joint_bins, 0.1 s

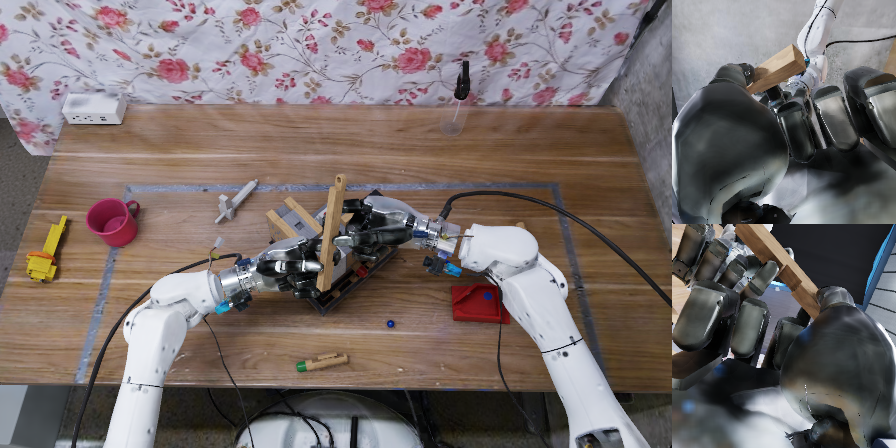R joints -35 -38 -22 -97 50 -17 49, 480 3 346, -49 80 34, -70 -60 39, 14, tips 4 -159 236, 4 -181 237, 9 -150 145, 31 -152 139, 49 -153 126. L joints 50 15 4 -95 -37 34 -60, 451 11 304, -40 -66 64, 46 -75 -48, 15, tips -30 159 223, -30 185 222, -17 159 128, 3 163 122, 21 171 111. Camera 109 -12 1041, 49 1 -87, 2 -100 0

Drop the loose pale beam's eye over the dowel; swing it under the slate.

128 128 128 128 128 128 128 0 128 128 128 128 128 128 128 128 128 128 128 128 128 128 128 128 128 128 128 128 128 128 81 126 123 130 127 131 129 128 128 128 128 128 128 128 128 128
